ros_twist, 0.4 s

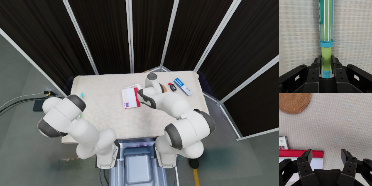R 394 -108 185, 0 0 -100, -97 -25 0, 59. L 206 536 34, 1 -17 -98, 7 -98 17, 18. Camera -134 -10 1260, 47 -1 -88, -1 -100 1

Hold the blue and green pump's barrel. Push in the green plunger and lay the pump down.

right_twist: {linear: {x: 0.000, y: 0.000, z: 0.000}, angular: {x: 0.00, y: 0.00, z: 0.00}}
right_gripper: {position: 0.059}
left_twist: {linear: {x: -0.002, y: 0.001, z: 0.001}, angular: {x: -0.01, y: 0.00, z: 0.00}}
left_gripper: {position: 0.046}
